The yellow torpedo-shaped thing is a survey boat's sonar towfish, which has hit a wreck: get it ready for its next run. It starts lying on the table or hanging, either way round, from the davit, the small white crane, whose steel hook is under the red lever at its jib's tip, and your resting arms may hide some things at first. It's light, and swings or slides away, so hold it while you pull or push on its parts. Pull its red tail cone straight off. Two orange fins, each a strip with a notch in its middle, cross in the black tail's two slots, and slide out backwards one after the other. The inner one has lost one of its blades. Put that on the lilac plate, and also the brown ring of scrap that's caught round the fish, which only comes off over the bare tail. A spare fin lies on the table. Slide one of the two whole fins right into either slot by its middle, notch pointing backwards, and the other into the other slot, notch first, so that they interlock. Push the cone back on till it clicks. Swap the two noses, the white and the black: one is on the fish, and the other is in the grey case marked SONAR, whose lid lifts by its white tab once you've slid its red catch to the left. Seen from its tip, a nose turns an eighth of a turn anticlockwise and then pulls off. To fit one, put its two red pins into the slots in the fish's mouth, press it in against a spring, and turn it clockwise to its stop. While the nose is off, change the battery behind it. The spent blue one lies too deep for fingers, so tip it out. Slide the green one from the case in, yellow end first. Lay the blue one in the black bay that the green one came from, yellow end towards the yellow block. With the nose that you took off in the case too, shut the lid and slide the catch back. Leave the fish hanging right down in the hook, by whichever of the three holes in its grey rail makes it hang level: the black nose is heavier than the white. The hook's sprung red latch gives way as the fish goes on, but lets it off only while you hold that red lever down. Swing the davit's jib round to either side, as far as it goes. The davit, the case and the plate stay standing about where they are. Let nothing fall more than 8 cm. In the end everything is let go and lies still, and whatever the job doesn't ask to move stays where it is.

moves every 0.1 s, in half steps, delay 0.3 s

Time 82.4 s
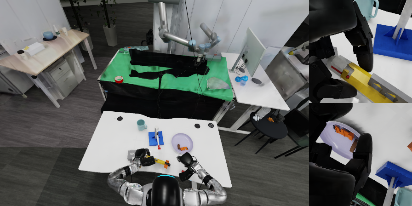C549 R564770332499600507424494565037e598719278 L498771342540591496477506403027e450726296

R587538495494532500500 L490498501471498508490
R583536494494530500500 L494498500470498506490
R576532493493528498500 L496500499474496505490
R559524492493522498500 L494500502480496503490
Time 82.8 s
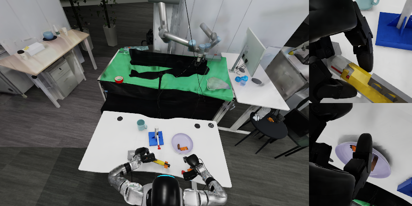C549 R577776332499600505437496577038e598720276 L498770342537591480476489404027e450724300

R551516495493518498500 L493500505490496501490
R545512497496516499500e496510499 L494498506
R544510497496516499500e496510499 L494496508
R539508497495514498500 L494496508
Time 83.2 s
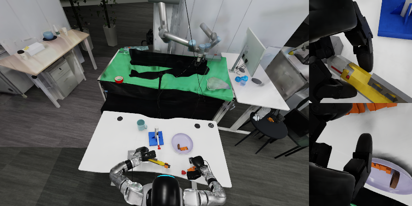C549 R587781332499600502449498586038e597722277 L498771341536587467476474406027e452722303

R537506496494512496500 L496496508
R530506496497510497500 L496496508
R531504498497510497500 L498496507
R531504498497510497500 L498496507
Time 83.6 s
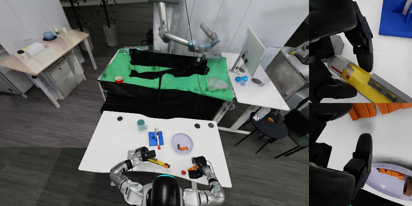C549 R591782332498600500454499589038e597723277 L498771341536587466476473407027e452722303

R529504498497510499500 L499496504
R522504497497508499500
R518502496497506499500
R513500495
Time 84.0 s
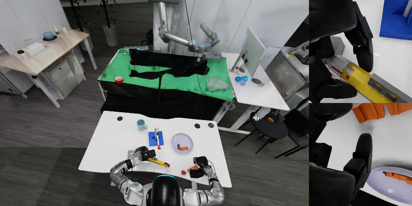C549 R595783333499600499458500591038e596723278 L497770342536587467477474406027e452722304

R511500496
R511500496
R511500496
R511500494
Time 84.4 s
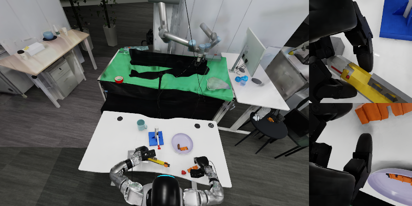C549 R596783333499600499460500591038e596724278 L497770342536587467477474406027e452722304

R507500495
R505500496
hold
hold
hold
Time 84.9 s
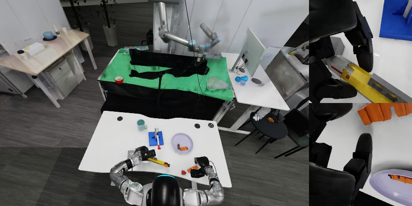C549 R597783332499600498460501592038e596724278 L497770342536587467477474406027e452722304

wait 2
R498508501
R496514501
R496520499502500499500
R494520500
R494516500
R497518499
R498518501501498497500
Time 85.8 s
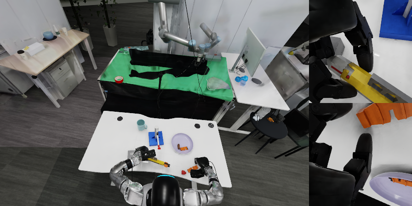C549 R596786332499600499461500592038e595725279 L497770342536587467477474406027e452722304

R498514501501498497460
R497510499499498498460
R496504501500498500472
R496504499500498500481
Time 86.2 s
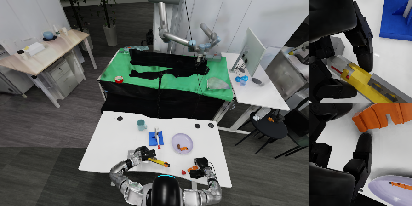C549 R596788332500600499462500592029e594726279 L497770342536587467477474406027e452722304

R496504499500498500481
R496504499500498500481
R496504499
R496504499
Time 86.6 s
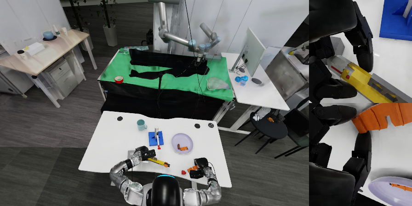C549 R597788332500600500462500592023e594727280 L497770342536587467477474406027e452722304

R497504499
R497504499
R497502497
R497502497
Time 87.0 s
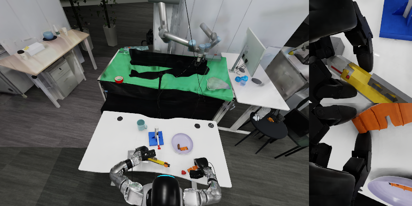C549 R596788333500600500461500592023e594727280 L497770342536587467477474406027e452722304

R495502498
R497502499
R497502497
R497486497
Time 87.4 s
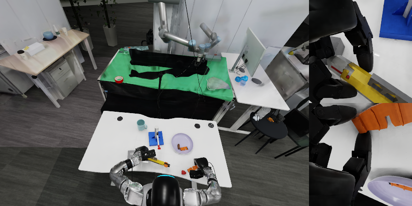C549 R596788333500600500461500592023e594727280 L497770342536587467477474406027e452722304

R497466499
R491446503508490497490
R489428517521480493490
R471430519526470491490
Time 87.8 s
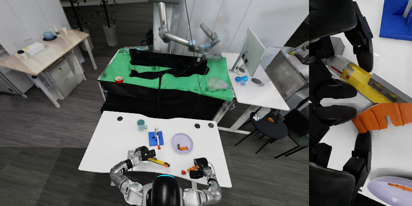C549 R596788331500600498460502592023e595726279 L497770342536587467477474406027e452722304

R457434517528466490490
R444440515528464488490
R438444515527464486490
R427452517527464486490
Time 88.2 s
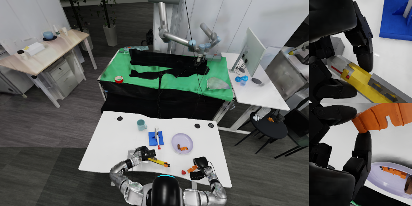C549 R592779331503600505449497586023e598720275 L497770342536587467477474406027e452722304

R424458514526466484490
R449470511519476489490
R449476507517478488490
R441480506518474485490
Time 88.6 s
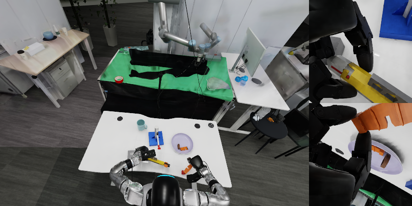C549 R580772331506598519432490573023e599717273 L497770342536587467477474406027e452722304

R447482506517478488490
R441482506519476487490
R437484507518476485490
R443486507518478490490
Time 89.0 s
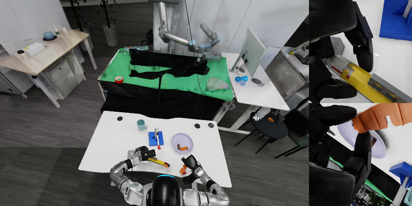C549 R570770331508595529422489561023e599718273 L497770342536587467477474406027e452722304

R449488505517480488490
R455490505515480488490
R451488506515480488490
R465490504511484490490
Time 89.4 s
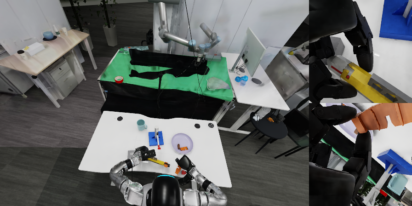C549 R560769331511592538413490549022e597722274 L497770342536587467477474406027e452722304

R469490502512486492490
R474490505512488492490
R474490505511488494490
R479490505511490494490
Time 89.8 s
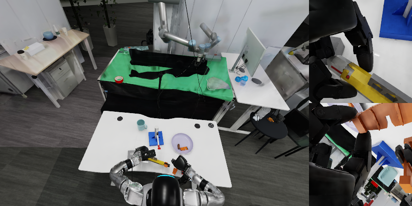C549 R554768332512589544409492540022e596724276 L497770342536587467477474406027e452722304

R479490505509490495490
R478492503509490495490
R478492503509490495490
R484492501508492497490
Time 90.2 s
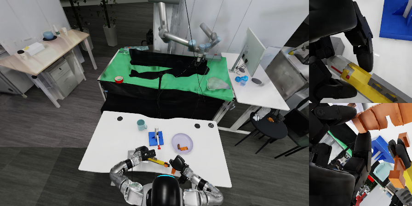C549 R551768332513587548406494535022e595726277 L497770342536587467477474406027e452722304

R489490504506494500490
R493490505
R495490504
R495490504
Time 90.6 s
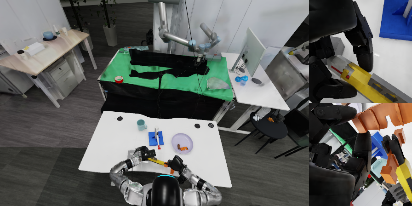C549 R548768332513585551405496531022e594727278 L497770342536587467477474406027e452722304

R495490504
R497492503
R499494503
R501496502
hold
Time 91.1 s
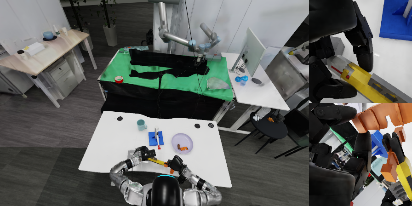C549 R548768332512585552405495530022e594727278 L497770342536587467477474406027e452722304

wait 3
R495496504497500499490
R490494508497500497490
R489496506494502496490
R489500500493502498490
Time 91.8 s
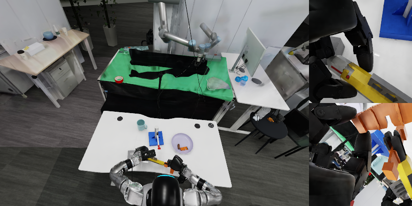C549 R547767332512584553404495529022e594727278 L497770342536587467477474406027e452722304

R493502498
R491504499
R489504500
R487504498
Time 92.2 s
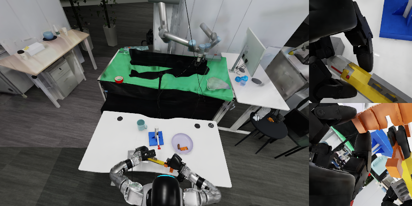C549 R546766334514584552405498530022e594727280 L497770342536587467477474406027e452722304

R489504500
R491504499
R490504497
R492504496
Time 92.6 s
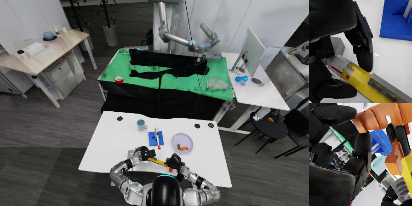C549 R545766334514585551405498530022e593728281 L497770342536587467478474406027e452722304

R492502496
R495502498
R495502498
R496502499
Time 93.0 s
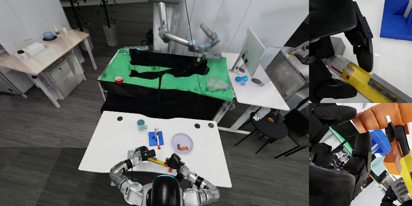C549 R544766334515585551405498530022e593728281 L497770342536587467477474406027e452722304

hold
hold
hold
hold
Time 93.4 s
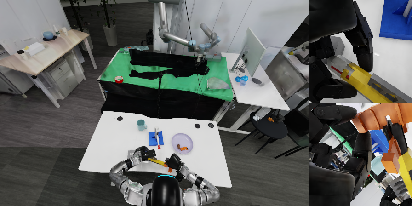C549 R544766334514585551405498530022e593728281 L497770342536587467477474406027e452722304

R492500503503502501490
R480500505503502503490
R471498508
R471498508
R479500507
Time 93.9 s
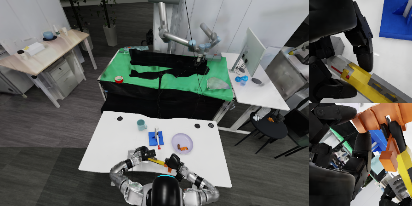C549 R542766334513585551405496530022e592730282 L497770342536587467477474406027e452722304

R483500506
R487500505
R487502505
R489502504
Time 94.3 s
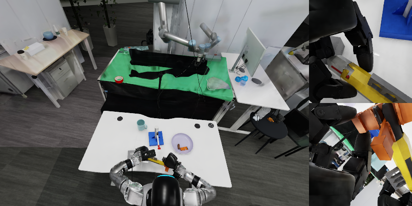C549 R537765336512585552405495530022e589732284 L497770342536587467477474406027e452722304

R487500505
R487500505
R491500503
hold
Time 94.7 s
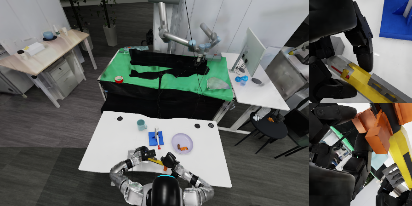C549 R535765336512585552405495530022e587733285 L497770342536587467477474406027e452722304

hold
hold
hold
R500498500503500501525
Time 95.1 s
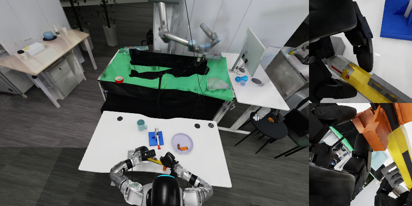C549 R534766337513585552405496531022e586734286 L497770342536587467478474406027e452722304

R500498500503500501525
R500498500501500502521
R501500497498500501514
R500484487498500501510
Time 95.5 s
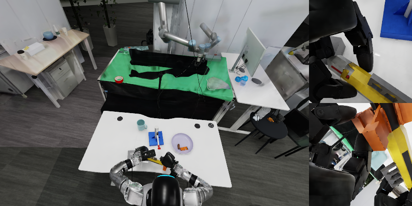C549 R534765337513584552405496530025e586734286 L497770342536587467477474406027e452722304

R497468478499500498508
R505472479493512509514 L504504505508492497490
R514484487488524519514 L510508509517484494490
R526496495481534526512 L515508514525478491490
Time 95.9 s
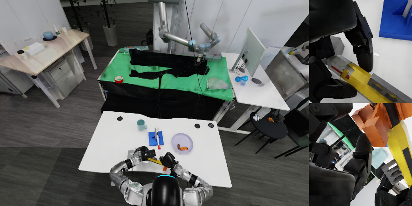C549 R533763336513584553405496530036e587734285 L497770342536587467477474406027e452723303

R527496499481534526509 L514506516526476491490
R527496497481534526507 L509500514519484493490
R528498495481534526506 L503498508509492497490
R530500494482536527505 L499496504
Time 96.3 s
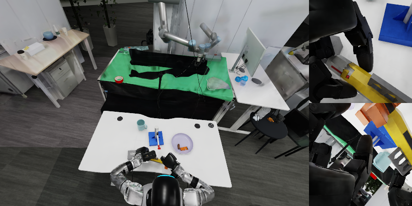C549 R535761334510589544410489543044e588734282 L499772343542588478485483403027e453726301

R530500494482536527505
R529502492482534527505
R528502490482534527505
R530506489482534527505
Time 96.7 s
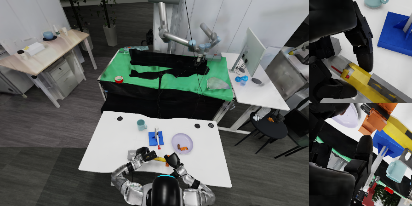C549 R540761333504595532423482561045e588735277 L500772344544589486490489401027e453728300

R530506489482534527505
R532508489484534527505
R531508487484534527505
R533512486484536527505
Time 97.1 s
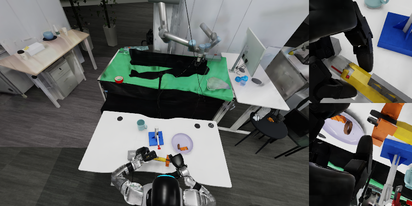C549 R545762331493598520443480580045e588736272 L500772344544589486490489401027e453728300

R535514486484536527500
R539518484484536527500
R540520482485534524500
R542526481485534524500
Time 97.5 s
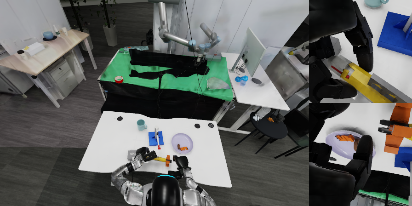C549 R551764328480597512465481592045e587737266 L500772344544589486490489401027e453728300

R544530480483536523500
R548536481482536521500
R548538481483534519500
R539532484486524513500
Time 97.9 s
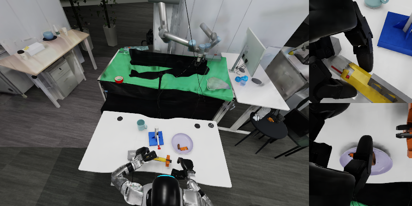C549 R557768326469595509484486598046e586737261 L500772344544589486490489401027e453728300

R530528488489518510500
R526526489492514507500
R523528488492512507500
R519524489493510505500
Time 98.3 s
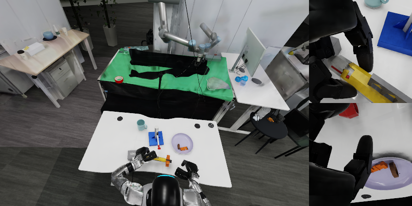C549 R564773324461592507504494600046e585737257 L500772344544589486490489401027e453728300

R516520490495508504500
R516518490494506502500
R516518490494506502500
R514518491494506502500
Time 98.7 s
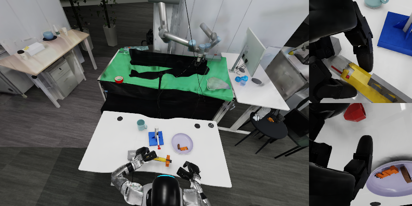C549 R567776323457590507511498599046e584737256 L500772344544589486490489401027e453728300

R514516491494506502500
R510512492496504501500
R506508494
R502504495
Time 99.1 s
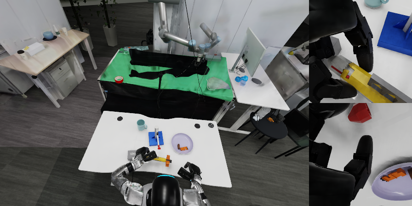C549 R569779322457590506514500599046e584737256 L500772344544589486490489401027e453728300

R502504493
R502504493
R502504493
R503502497
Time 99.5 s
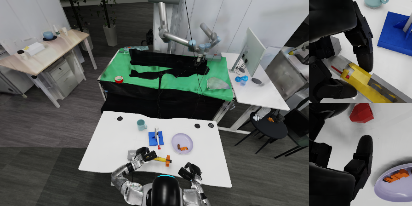C549 R570779322456590506515500599046e584737256 L500772344544589486490489401027e453728300

hold
hold
hold
R496512499
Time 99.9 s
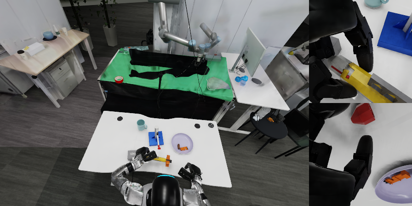C549 R570780321456590506516501599046e583737255 L500772344544589486490489401027e453728300

R490522501
R485524501
R486522503
R490518501
R490518501
R488516502502498499500
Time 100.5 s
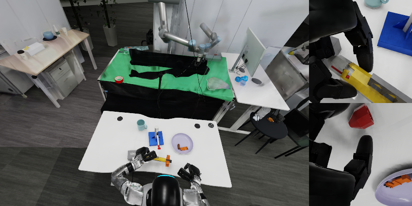C549 R569783321456589506516502599046e582738256 L500772344544589486490489401027e453728300

R489514504
R490512501
R492508501501498497460
R492504501502498499460
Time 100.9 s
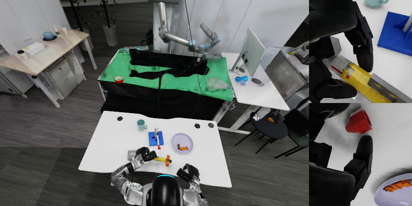C549 R568786322456590506516501599046e581739257 L500772344544589486490489401027e453728300

R492502503500498500463
R494500502500498500476
R494500502500498500476
R494502500500498500476
